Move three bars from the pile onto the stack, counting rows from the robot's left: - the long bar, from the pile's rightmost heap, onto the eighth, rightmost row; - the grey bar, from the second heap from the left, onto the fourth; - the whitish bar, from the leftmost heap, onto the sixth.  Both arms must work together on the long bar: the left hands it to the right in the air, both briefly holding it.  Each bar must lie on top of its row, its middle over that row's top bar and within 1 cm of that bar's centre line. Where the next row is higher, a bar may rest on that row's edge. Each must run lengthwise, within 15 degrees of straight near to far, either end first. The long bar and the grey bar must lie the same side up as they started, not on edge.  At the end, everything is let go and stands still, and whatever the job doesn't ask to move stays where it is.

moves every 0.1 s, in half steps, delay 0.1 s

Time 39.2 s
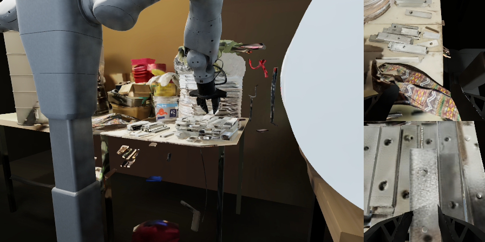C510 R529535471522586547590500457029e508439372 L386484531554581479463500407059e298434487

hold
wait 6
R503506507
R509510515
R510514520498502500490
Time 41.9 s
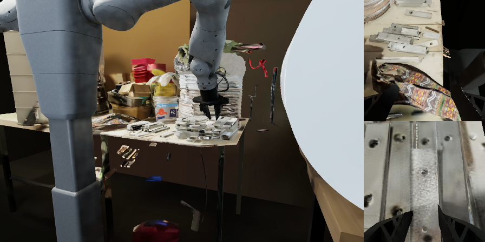C510 R533542476522587544589500455034e513442379 L386484531554581479463500407059e298434487

R499474496
R481454506507504497500
R465440519513506493500
R441438534515508493508
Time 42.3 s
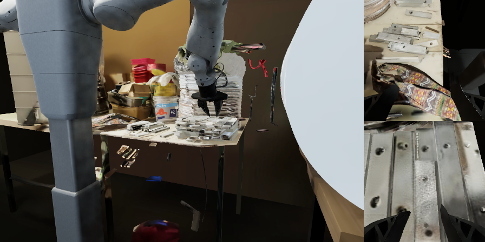C510 R531536477525585546588499453038e512442377 L386484531554581479463500407059e298434487

R433438543517512491508
R422440549517510493509
R420440550515510493505
R451464532509506496500
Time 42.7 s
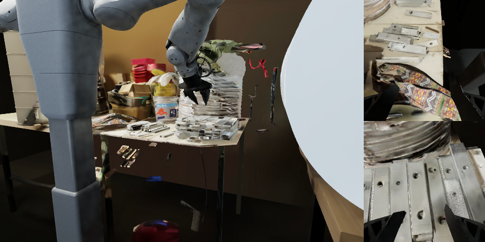C510 R519524484536578552583499444048e513443378 L386484531554581479463500407059e298434487

R476486515
hold
hold
R500502502e503500504
R501506514499498496500e510504519
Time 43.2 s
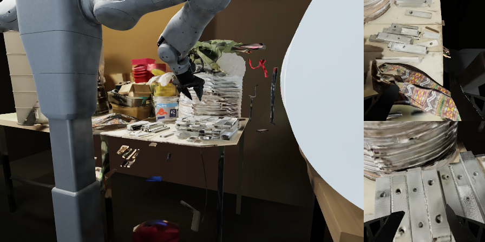C510 R514521487537576554582500443049e515444382 L386484531554581479463500407059e298434487

R503514528497496494500e520512539
R500520545497494493500e526520560
R497526560497494493500e529528578
R486532574497494493500e528538594
